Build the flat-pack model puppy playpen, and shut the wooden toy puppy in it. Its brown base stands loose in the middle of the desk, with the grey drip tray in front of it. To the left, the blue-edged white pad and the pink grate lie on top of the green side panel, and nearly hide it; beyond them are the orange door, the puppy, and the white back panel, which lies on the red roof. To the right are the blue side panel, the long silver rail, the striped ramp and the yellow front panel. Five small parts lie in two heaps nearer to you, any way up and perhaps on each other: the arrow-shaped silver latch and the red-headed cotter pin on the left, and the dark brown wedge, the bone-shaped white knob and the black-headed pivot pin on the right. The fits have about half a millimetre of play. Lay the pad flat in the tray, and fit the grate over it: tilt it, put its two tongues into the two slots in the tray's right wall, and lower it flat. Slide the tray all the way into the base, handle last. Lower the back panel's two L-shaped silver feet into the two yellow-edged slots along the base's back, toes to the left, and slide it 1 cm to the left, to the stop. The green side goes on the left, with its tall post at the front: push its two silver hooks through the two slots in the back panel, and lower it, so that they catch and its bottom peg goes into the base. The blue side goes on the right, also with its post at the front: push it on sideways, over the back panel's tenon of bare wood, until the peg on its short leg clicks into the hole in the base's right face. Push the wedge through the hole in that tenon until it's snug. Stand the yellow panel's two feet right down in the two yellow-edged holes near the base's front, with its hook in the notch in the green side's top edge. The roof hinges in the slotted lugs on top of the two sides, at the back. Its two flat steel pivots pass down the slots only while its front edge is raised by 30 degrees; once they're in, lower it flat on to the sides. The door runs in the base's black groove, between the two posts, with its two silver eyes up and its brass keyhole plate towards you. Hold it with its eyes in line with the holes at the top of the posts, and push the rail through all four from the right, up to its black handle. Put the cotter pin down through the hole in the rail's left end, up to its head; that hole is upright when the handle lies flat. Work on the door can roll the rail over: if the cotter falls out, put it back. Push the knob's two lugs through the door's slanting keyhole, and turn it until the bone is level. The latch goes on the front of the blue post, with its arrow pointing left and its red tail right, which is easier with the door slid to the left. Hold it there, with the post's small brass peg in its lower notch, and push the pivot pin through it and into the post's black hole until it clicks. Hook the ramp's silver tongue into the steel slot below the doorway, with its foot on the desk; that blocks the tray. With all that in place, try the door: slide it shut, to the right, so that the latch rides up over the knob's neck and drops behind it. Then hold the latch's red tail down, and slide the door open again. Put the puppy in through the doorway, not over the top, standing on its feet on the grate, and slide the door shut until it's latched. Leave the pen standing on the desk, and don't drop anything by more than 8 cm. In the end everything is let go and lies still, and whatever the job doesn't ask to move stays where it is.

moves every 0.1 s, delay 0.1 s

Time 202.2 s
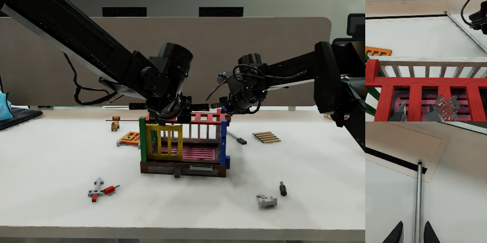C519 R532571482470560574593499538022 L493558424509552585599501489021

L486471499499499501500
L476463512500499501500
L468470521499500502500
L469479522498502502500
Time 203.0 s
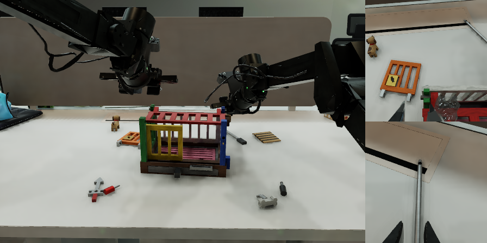C519 R532571482470560574593499538022 L474546432508558581599504487022

L471501517496503502500
L472504517496504502500
L473506516496504502500
L474511516495504501500
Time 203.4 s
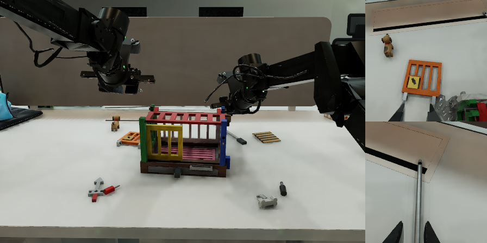C519 R532571482470560574593499538022 L461548439508563577599506484022

L476514515495504500500
L477517514495504500500
L483521515496504500495
L490523516496504499495
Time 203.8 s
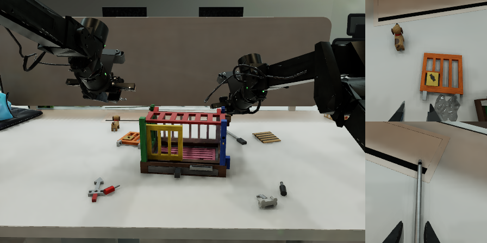C519 R532571482470560574593499538022 L451556444511570571598505480021

L494524515497504499500
L497512510499503499500
L504507509501503499500
L509504511
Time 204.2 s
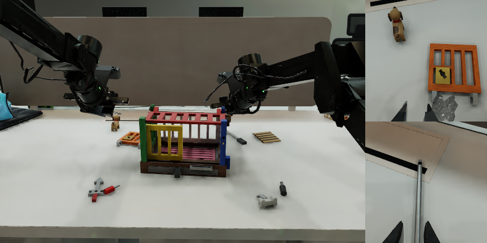C519 R532571482470560574593499538022 L448565447513574566597503477018

L510507510501501499500
L509505508
L508502508501501499500
L507501507
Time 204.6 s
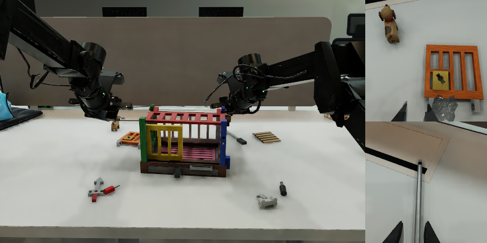C519 R532571482470560574593499538022 L450570449515575565597503475018

L506500507
L506500507
L506499507502500498500
L506499506
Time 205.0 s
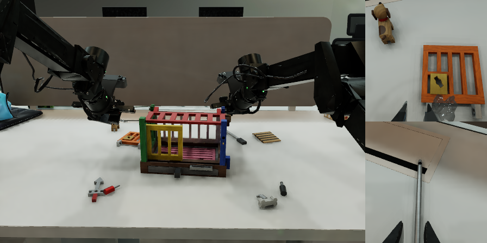C519 R532571482470560574593499538022 L451572451515575564597502474018

L505496505
L504494504
L503493504
L503493504
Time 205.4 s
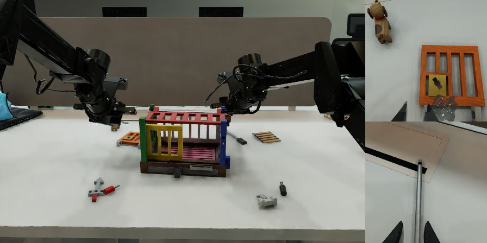C519 R532571482470560574593499538022 L451574451516575564597502474018

L503493504
L503493504
L502495503
L501497501
L501498501
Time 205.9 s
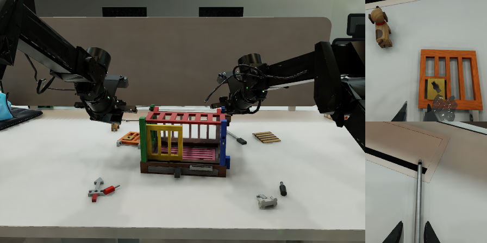C519 R532571482470560574593499538022 L452572452516574565597501475018

hold
hold
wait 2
L502509509
L505518518500502500500
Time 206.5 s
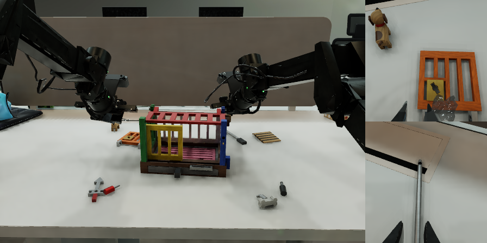C519 R532571482470560574593499538022 L452572453516574566597501475018

L507526520
L506524517
L504515513
L504511511
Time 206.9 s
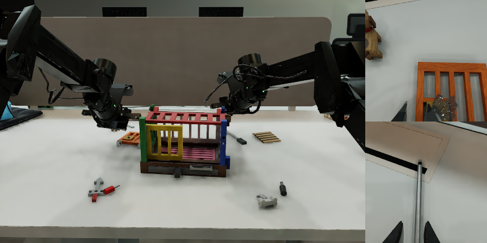C519 R532571482470560574593499538022 L454580459517574565596501474018

L504510510
L503511508
L502510506
L501508505
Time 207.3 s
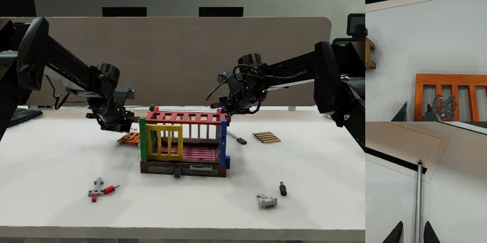C519 R532571482470560574593499538022 L455583463518573566596501473018

L501508504
L501508503
L501508503
L501508503
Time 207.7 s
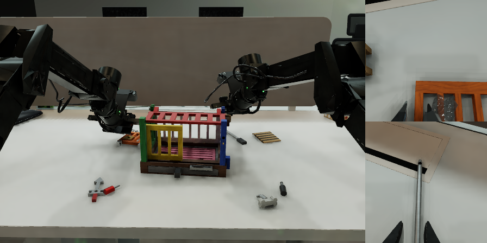C519 R532571482470560574593499538022 L456585466518573566596501473018

L500506501
L500504499
L500503498
L500503498
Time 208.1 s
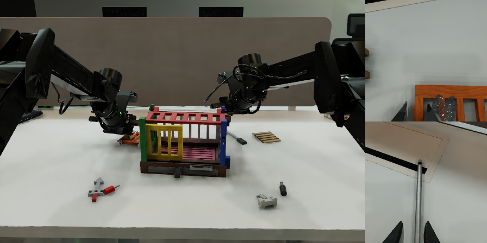C519 R532571482470560574593499538022 L456587467518573566596501473018

L499503498499501501483
L499503498499500501483
L499503498499500501494
L499503499499500501493
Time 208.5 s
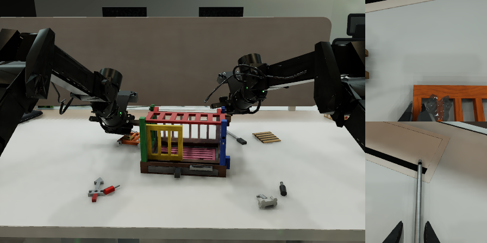C519 R532571482470560574593499538022 L456587467518573566596501473008

L499502499499500501493
L499502499
L499502499
L499502499
L500502499
L500502499
L500502499
L500502499
hold
L500502499
L500502499
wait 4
L498488495500501501493
L495475491
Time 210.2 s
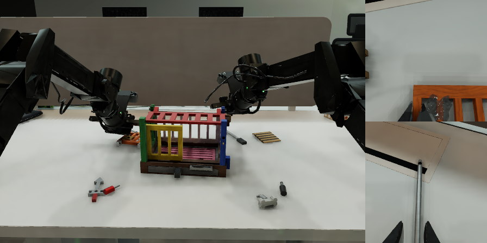C519 R532571482470560574593499538022 L456587467518574565596501473008

L488467473501505505493
L483459461505508507493
L483454458508512509493
L482454460510513510493
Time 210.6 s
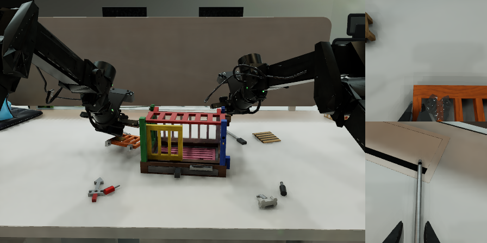C519 R532571482470560574593499538022 L453583454516579559594507466008

L485458458510516512493
L487460456510519514493
L490460455510522517493
L492460454510525520493
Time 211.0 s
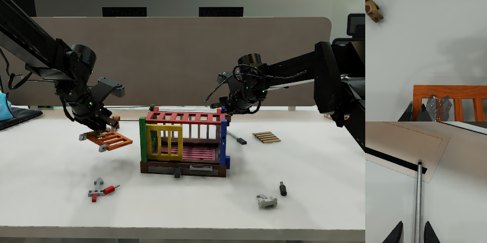C519 R532571482470560574593499538022 L445570432514579560580527446008

L495464454510528523493
L496467456510529525493
L500472461510530525493
L502474465510529526493
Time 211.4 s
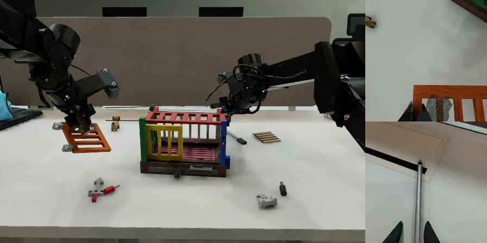C519 R532571482470560574593499538022 L443559413512578561545550426008

L506478470510529526493
L509480473510529526493
L512483477509529525493
L515485480509529525493
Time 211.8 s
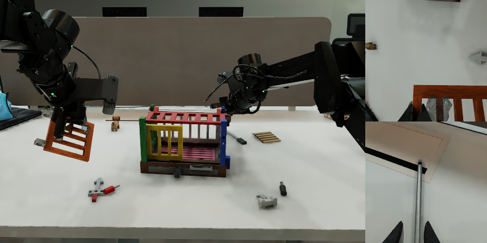C519 R532571482470560574593499538022 L445554402509578562502562422008

L519488484509529525493
L521490486510529525493
L525492489510529525493
L528494492510528525493
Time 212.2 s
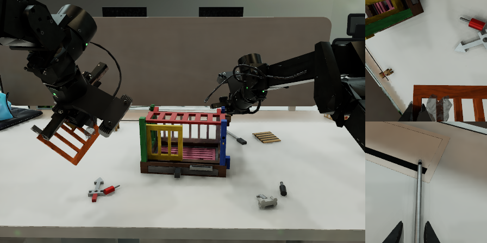C519 R532571482470560574593499538022 L453551393508577563446557438008

L533498496510528525493
L537502499510528525493
L545505505510527524493
L551507509510527523493
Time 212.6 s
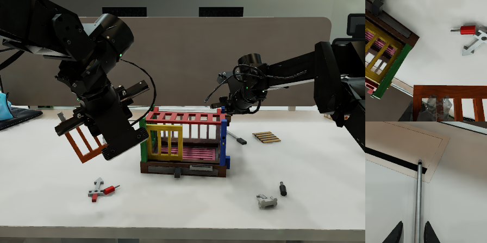C519 R532571482470560574593499538022 L466554390506576565411534469008

L556509514510524520493
L557511517510521517493
L553511518509515512493
L549510519508512509493
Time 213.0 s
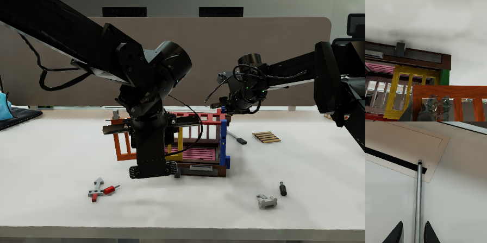C519 R532571482470560574593499538022 L484561393505574567400509498008

L535505521507507504493
L524502522506503500493
L513497523505500498493
L507495524504499497493
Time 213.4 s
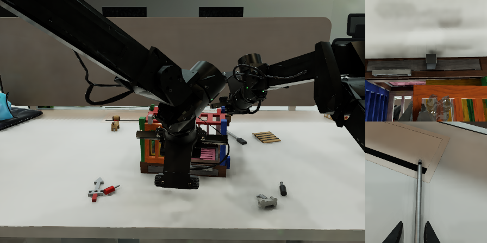C519 R532571482470560574593499538022 L498569399506572569401496512008

L504494522504499496493
L505495519504499495493
L505496515503499495493
L505496513503499495493
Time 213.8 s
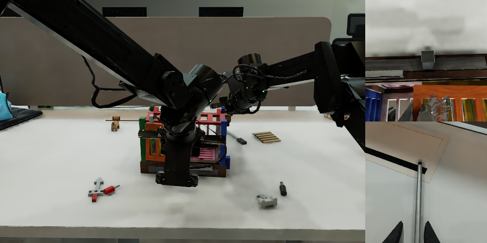C519 R532571482470560574593499538022 L498571405504572570401495512008

L505496513503499495493
L505496513503499495493
L505493511503499495493
L506490508503499495493
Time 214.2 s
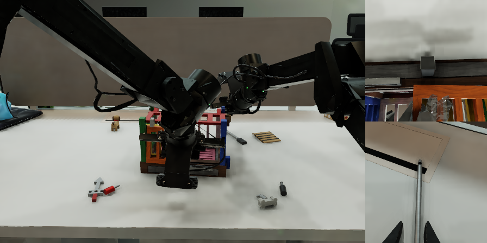C519 R532571482470560574593499538022 L498573407505572569401495512008

L506489508504499495493
L506489508504499495493
L506489508504499494493
L506489508504499494493
L506490508504499494493
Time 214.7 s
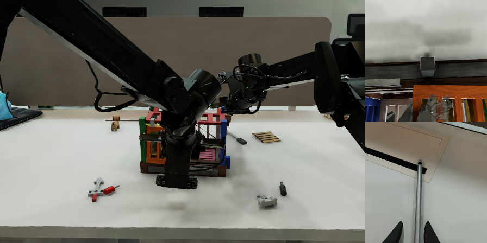C519 R532571482470560574593499538022 L498573407505572569401495512008

L505491506503499495493
L504491506503499496493
L502493504502499497493
L498499498
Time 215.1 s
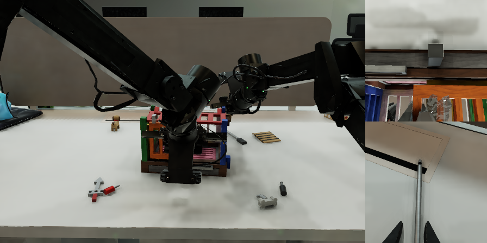C519 R532571482470560574593499538022 L499571410508569572401499512008

L498502497
L498502497
L498502498
L499501498
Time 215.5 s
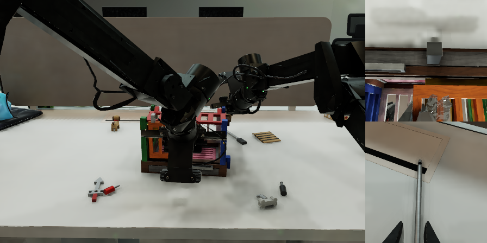C519 R532571482470560574593499538022 L499571409507569572401499511008

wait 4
L500502501
L502503501
L503504502
L503505503
L503504503
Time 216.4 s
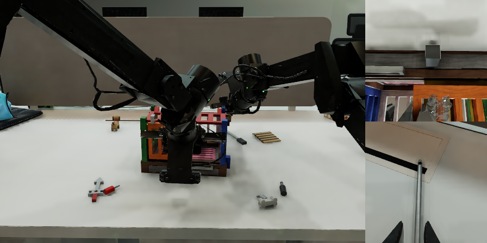C519 R532571482470560574593499538022 L499571409507570571401499511008

L503502502
L503501502
L502501502
L502501502
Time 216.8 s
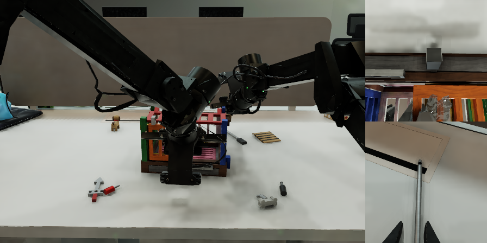C519 R532571482470560574593499538022 L499572409507570571401499511008

L502501502
L502500501
hold
hold
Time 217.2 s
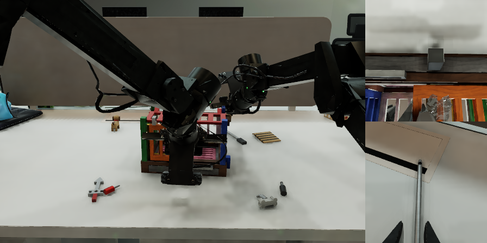C519 R532571482470560574593499538022 L499572410507570571401499511008

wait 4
L500501500499500499493
L500502501
hold
hold
L501501500
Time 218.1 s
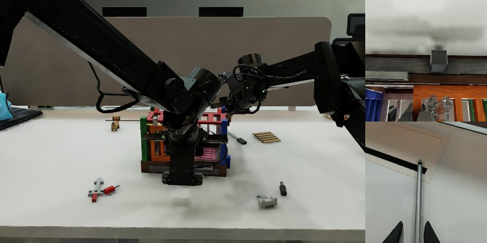C519 R532571482470560574593499538022 L500573410508570571401500511008

L501501499
L501501498
L500501498
L499501500
L498502501
L498502500
L499502499
L499503499
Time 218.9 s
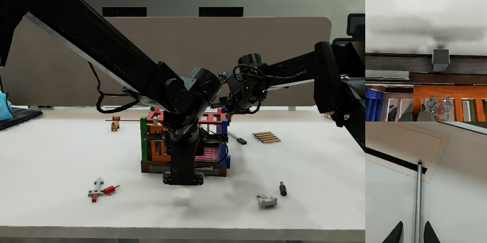C519 R532571482470560574593499538022 L500572410508570571401500511008

L499504499
L499504499
L499503499
L499502500
L499502499
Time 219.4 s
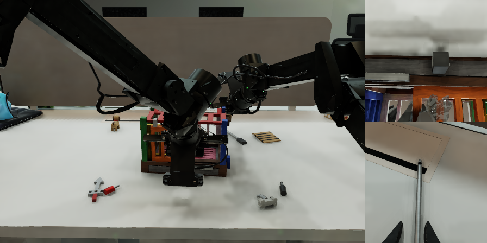C519 R532571482470560574593499538022 L500573410508570571401500511008

hold
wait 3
R500511499
R500520499
R500520499
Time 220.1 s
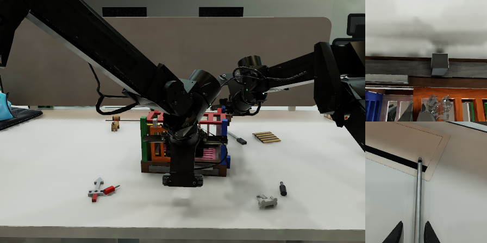C519 R532572482470560574593500538022 L500573410508570571401500511008

R500514501
R500515501
R500515501
R500514500
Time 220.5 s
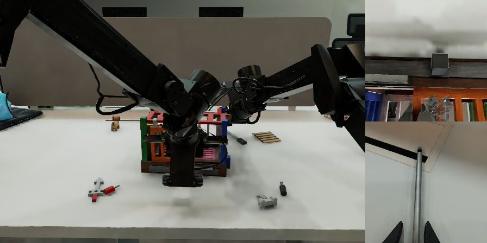C519 R532578481470559575593499538022 L500573410508570571401500511008

R500512500
R500510501
R500510501
R501511500
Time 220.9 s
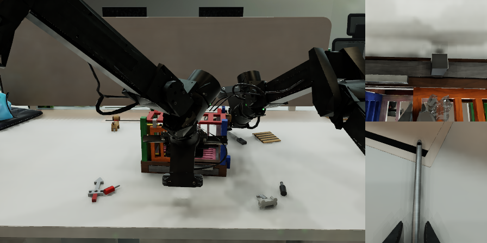C519 R532581481470559575593499538022 L500573410508570571401500511008

R501510500
R500508500
R501505500
R500504500
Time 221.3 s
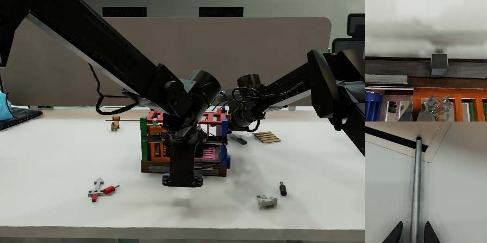C519 R532584481470559575593499538022 L500573410508570571401500511008

R500504500
R501504500500500499479
R501504500500500499479
R500504500499500500491
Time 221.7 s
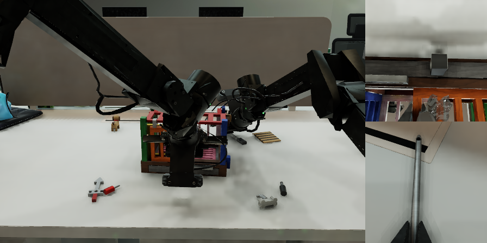C519 R532584481470559575593499538009 L500573410508570571401500511008

R500504500499500500493
R500503499499500500493
R501503499499500499493
R501503499
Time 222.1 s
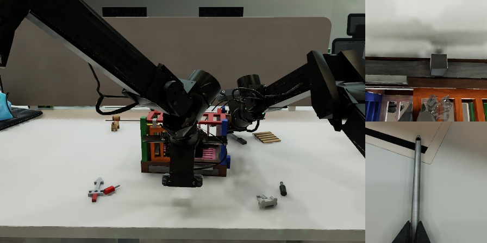C519 R532584482470559575593499538008 L500573410508570571401500511008

R501503499
R501503499
R501503499
R501503499
R500503499
R500502499
R500502498
R500502498
R500502498
R500502498
R499490498
R499479498
R511468492498496497493
